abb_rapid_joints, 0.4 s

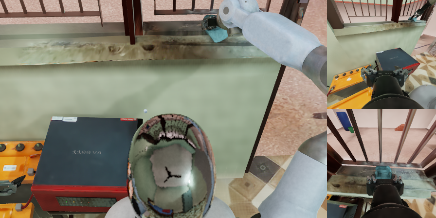R joints 76 62 -104 77 155 -34 33, 735 -185 914, 69 4 -72, 6 -100 0, 72. L joints 129 -52 -111 -123 -51 34 52, 297 446 760, 76 -31 -58, -39 -92 -2, 103. Camera -257 18 1710, 63 -2 -78, -3 -100 0
T_ROB_R: MoveAbsJ [75.8,61.6,-104.5,76.6,154.5,-33.7,33.0], vmax, fine, tool0;
T_ROB_R: g_MoveTo 71.7;
T_ROB_L: MoveAbsJ [129.1,-52.3,-110.8,-123.5,-51.1,34.4,51.8], vmax, fine, tool0;
T_ROB_L: g_MoveTo 103.4;

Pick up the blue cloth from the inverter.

T_ROB_R: MoveAbsJ [71.6,68.9,-96.5,74.1,158.2,-32.1,39.8], vmax, fine, tool0;
T_ROB_R: g_MoveTo 64.7;
